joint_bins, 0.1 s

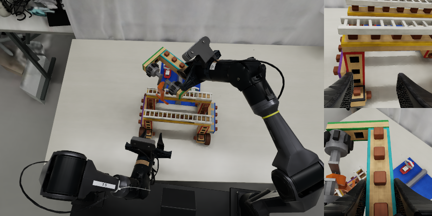R joints 32 96 -100 19 57 -26, 356 -5 360, 42 58 -70, 80 -59 -1, 31. L joints -91 95 -27 -97 -65 27, 195 80 142, 90 -10 -42, -10 -99 3, 51. Camera -38 35 950, 39 3 -92, 11 -99 2

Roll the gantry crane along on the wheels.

128 128 128 128 128 128 0 130 129 129 129 128 127 131
